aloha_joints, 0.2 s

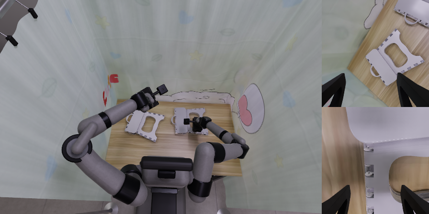R joints -34 52 -59 -94 -10 29 -52, 411 -227 86, 0 13 -99, 100 -6 -1, 57. L joints -127 55 -95 -116 90 51 -5, 381 94 542, 54 -13 -83, -75 -54 -40, 57. Camera -119 22 1350, 49 2 -87, 5 -100 1
[-2.222, 0.953, -1.652, -2.027, 1.578, 0.884, -0.082, 0.64, -0.585, 0.902, -1.024, -1.640, -0.174, 0.502, -0.909, 0.63]

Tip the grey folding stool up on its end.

[-2.222, 0.953, -1.652, -2.027, 1.578, 0.884, -0.083, 0.65, -0.553, 0.863, -1.009, -1.581, -0.200, 0.473, -0.895, 0.64]
